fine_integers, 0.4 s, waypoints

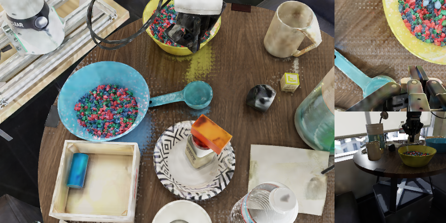R 528 100 95, -1 2 -100, 16 99 2, 5. Camera 742 -225 567, -29 34 -89, 76 65 0
52798,10010,9529,-2485,-31163,-352,536

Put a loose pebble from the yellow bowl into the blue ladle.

58497,5302,8386,-1160,-31416,25,0
